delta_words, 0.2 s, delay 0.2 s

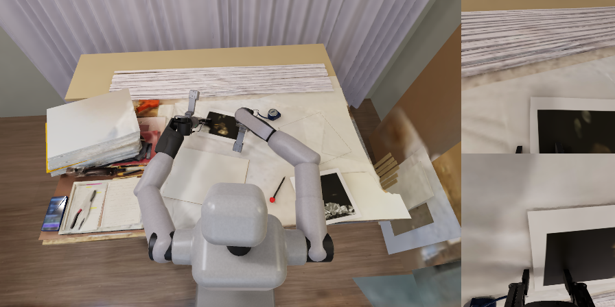R 68 1065 803, 5 87 49, -95 -12 30, 47. L -145 1066 857, 29 69 66, 95 -12 -28, 47. Camera 1083, 0 86 52, 100 1 0

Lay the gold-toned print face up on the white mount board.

R left 5 down 7 tipaway 0 L right 4 down 6 near 1 tipaway 0
